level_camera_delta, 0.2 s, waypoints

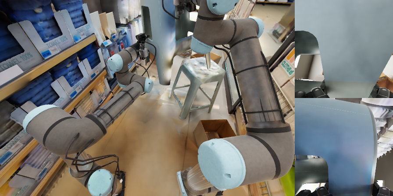R 161 50 691, -10 2 100, -20 -98 0, 71. L 7 317 778, 55 1 83, 14 98 -11, 75. Camera 969, 0 73 68, 100 1 0

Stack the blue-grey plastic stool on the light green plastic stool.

R510498500500500500460 L510498500501499500461
